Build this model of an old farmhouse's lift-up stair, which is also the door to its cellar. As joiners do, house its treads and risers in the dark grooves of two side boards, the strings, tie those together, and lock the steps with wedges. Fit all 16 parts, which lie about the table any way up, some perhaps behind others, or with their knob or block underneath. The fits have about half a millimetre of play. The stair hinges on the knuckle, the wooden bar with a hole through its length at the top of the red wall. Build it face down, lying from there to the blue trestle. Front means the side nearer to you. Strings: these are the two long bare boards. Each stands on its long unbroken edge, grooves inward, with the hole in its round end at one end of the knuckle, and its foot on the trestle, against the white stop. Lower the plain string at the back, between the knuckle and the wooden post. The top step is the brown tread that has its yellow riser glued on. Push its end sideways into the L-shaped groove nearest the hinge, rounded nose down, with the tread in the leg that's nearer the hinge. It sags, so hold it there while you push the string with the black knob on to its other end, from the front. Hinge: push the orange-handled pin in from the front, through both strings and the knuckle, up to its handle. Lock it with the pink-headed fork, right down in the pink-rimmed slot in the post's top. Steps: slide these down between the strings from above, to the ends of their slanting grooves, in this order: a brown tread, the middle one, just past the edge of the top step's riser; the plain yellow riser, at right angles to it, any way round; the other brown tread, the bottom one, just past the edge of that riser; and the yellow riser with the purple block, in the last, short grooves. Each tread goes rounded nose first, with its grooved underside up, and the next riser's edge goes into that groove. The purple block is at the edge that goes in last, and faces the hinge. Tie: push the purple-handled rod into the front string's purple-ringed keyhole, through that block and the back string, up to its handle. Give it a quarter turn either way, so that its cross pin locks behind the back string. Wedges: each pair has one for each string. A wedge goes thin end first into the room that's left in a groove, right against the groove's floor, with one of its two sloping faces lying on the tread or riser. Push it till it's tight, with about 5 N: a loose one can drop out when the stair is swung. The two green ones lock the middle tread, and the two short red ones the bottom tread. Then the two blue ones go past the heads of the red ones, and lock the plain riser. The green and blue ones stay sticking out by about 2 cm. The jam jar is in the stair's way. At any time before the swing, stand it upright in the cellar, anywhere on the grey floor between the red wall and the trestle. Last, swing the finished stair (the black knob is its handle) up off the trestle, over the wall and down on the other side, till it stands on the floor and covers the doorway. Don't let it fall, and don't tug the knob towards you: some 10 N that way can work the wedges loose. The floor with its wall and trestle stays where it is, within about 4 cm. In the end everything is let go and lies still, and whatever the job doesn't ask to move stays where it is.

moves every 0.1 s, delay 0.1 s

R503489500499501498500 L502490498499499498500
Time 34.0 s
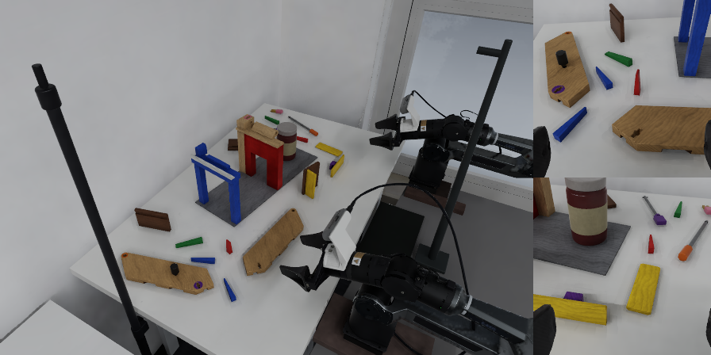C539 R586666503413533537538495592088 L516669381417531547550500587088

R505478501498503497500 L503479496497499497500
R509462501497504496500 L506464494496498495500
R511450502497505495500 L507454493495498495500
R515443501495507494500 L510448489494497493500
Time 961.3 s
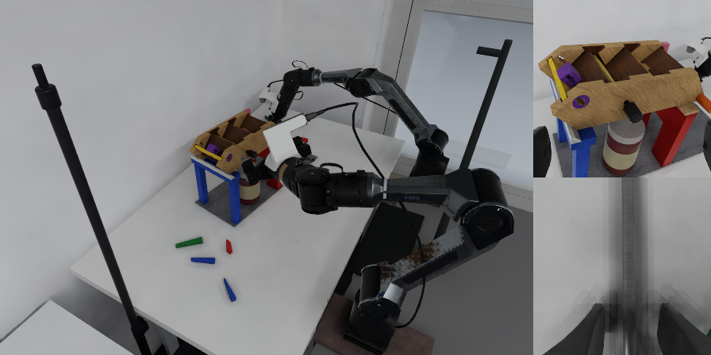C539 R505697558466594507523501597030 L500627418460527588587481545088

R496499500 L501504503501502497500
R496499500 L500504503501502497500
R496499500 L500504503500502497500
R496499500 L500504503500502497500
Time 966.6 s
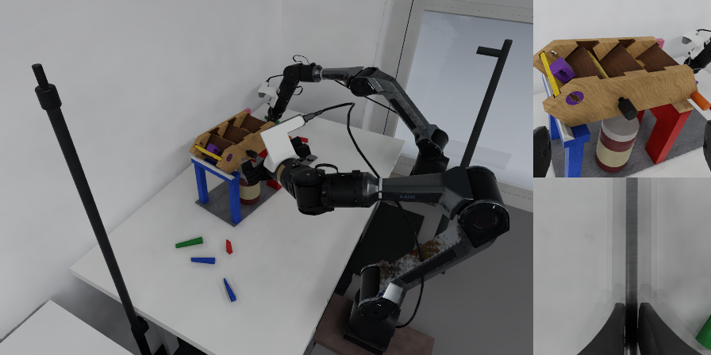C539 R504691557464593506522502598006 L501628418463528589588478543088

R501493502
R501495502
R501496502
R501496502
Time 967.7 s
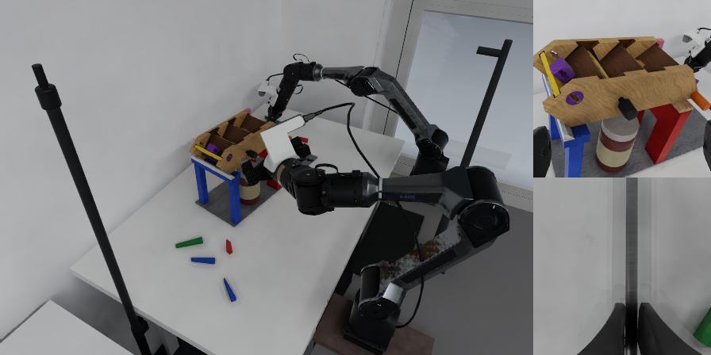C539 R504690557464593507522502597006 L501628418463528589588478543088

R501499502
R501499501
R501499501
R501499502
R501499502
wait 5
R494488495501501502495 L504500500501499496460
R488477488502501504495 L508500500501498492460
R482467482503501506495 L511500499502497489460
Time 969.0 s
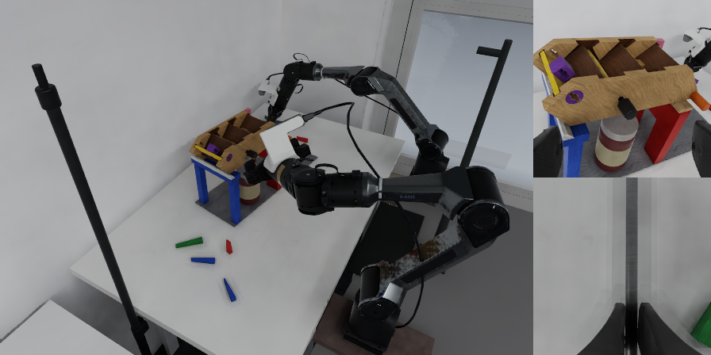C539 R503688558464593508524501597006 L501629418464529589586474544055

R479463476503500507495 L513500500502497488478
R479465475502500507495 L512499500502497490490
R481467476502500506495 L512500499501496489500
R482466476502500507495 L512500498501495489500
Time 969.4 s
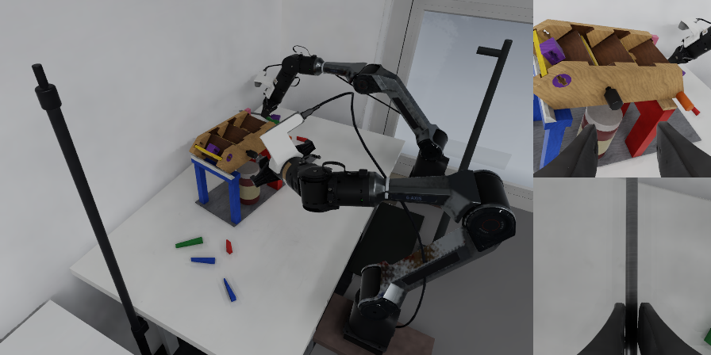C539 R497676550457590510524500597006 L506628418466532588581462545033

R483465476502501507495 L511501497501494488500
R487474483502501506495 L507500497501495492500
R487473482502501506495 L506500497501495492500
R487470480502500507495 L506500497501494491500
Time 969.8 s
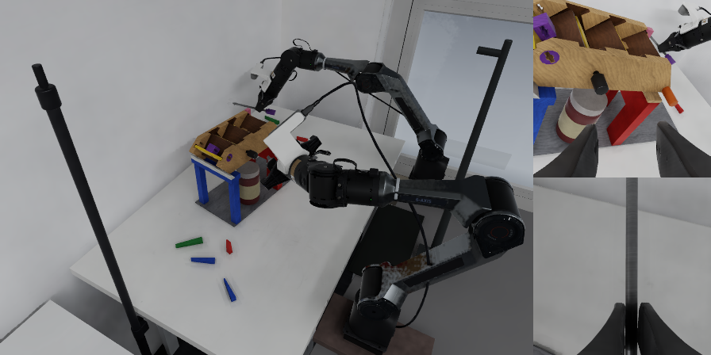C539 R493668544453587512525500597006 L510628418467535588574452547032

R485465476502500508495 L507500496502493489500
R488472482502500507495 L504500496502494493500
R488471480501500507495 L503499496502494493500
R488470478501500508495 L504500496501493492500
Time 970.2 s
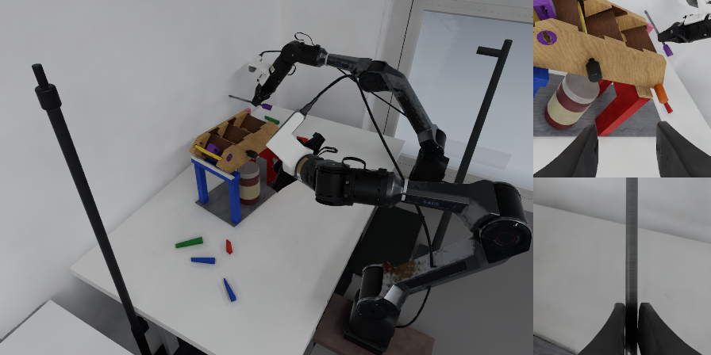C539 R490659538448584513526501597006 L513627418467537587566443549032

R488465476501501509495 L505501495501492489500
R489472482502501508495 L502501496501493493500
R490470481502500508495 L500499495502493494500
R490468478501500508495 L500498495502492495500
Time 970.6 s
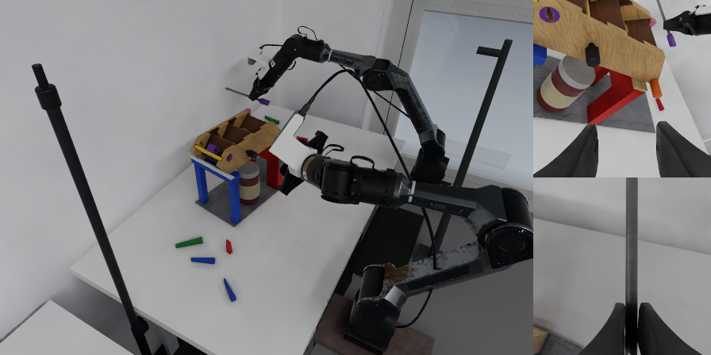C539 R488650531443581514527503596006 L516628417468540586556435551032

R490463476501500510495 L501499494502491493500
R491471482501500508495 L499500495501493495500
R492471481501500509495 L495501497501494497500
R491469478500501509495 L494501499501494499500
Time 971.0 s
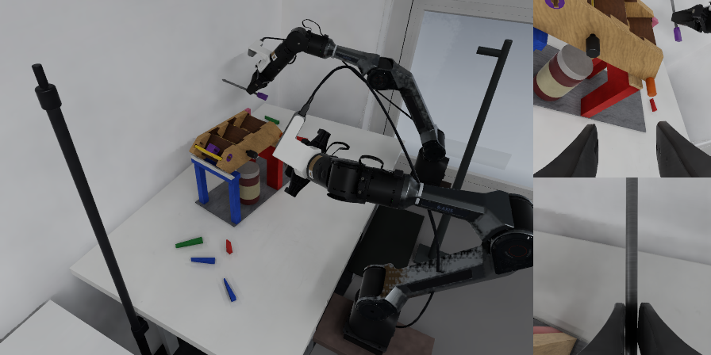C539 R487640524437577513526505596006 L518627417467541585547429552032

R492465474500501510495 L494501500501494499500
R492473482501501508495 L493501499500494501500
R493472479500500509495 L491501498500495502500
R494470475499500510495 L491500497500496503500
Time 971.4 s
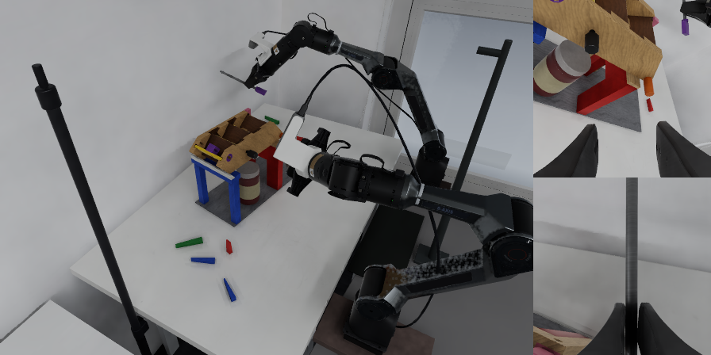C539 R486631516433573513527508596006 L519627417467541585544427552032

R495466472498501511495 L491500497500496503500
R494474480499501509495 L491501497500496503500
R493478476498500509495 L492501497500496503500
R492478471497500509495 L491501497500496503500
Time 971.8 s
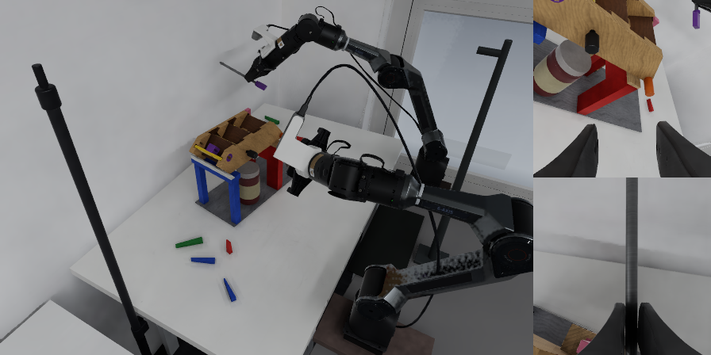C539 R486622508428569511527514595006 L519627417467541585544427552032

R493475466495501510495 L491501497500496503500
R492480475497501509495 L491501497500496503500
R492485471495501508495 L491501497499496503500
R492489466493501508495 L491501497499496503500
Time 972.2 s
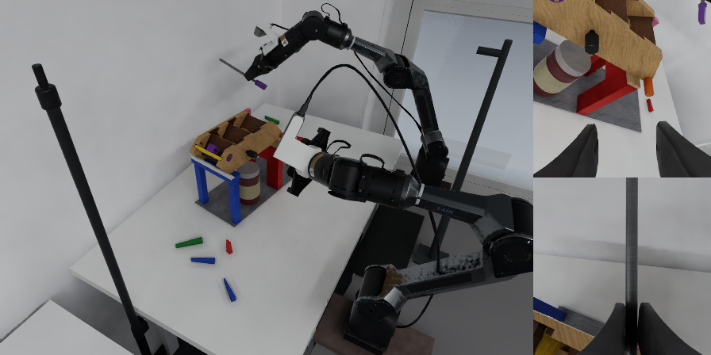C539 R487617498425566507528521594006 L519627417467541585544427553032

R491491460491502508495 L493501497500496502500
R490493470494501507495 L494501497500497502500
R490498469493501506495 L494501498499497502500
R490503466492502505495 L494501498499497502500
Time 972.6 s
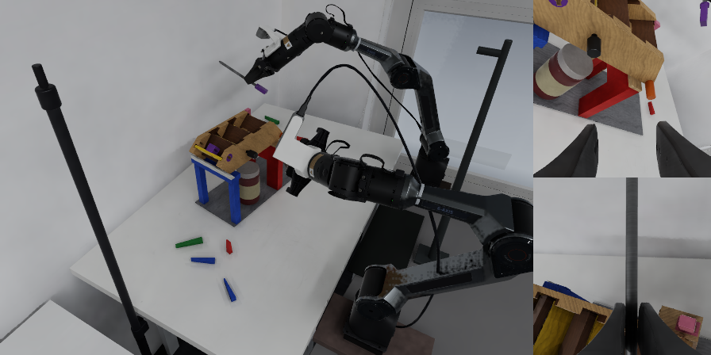C539 R488615488424565503529530591006 L518627417466541585544427553032

R490505460490502505495 L494501498500497502500
R490503469493501505495 L494501498500497502500
R491504468492501505495 L494501498500497502500
R493505466491501505495 L494501498500497502500
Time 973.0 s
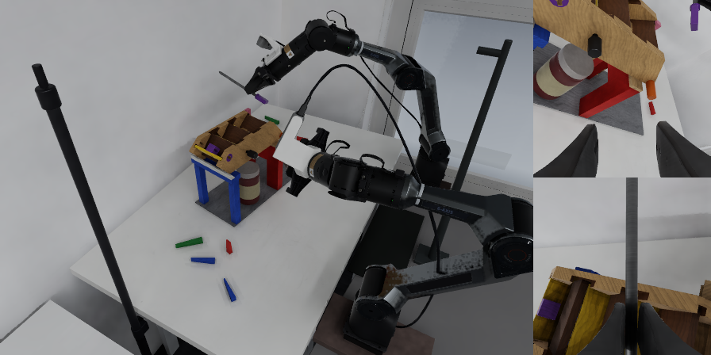C539 R488617477424565498532539586006 L518627417466541584544427553032

R494506460490502504495 L495501498500497502500
R493504469493501504495 L495501498500498502500
R494504468493501504495 L495501498
R496506465492501504495 L495501498500498502500
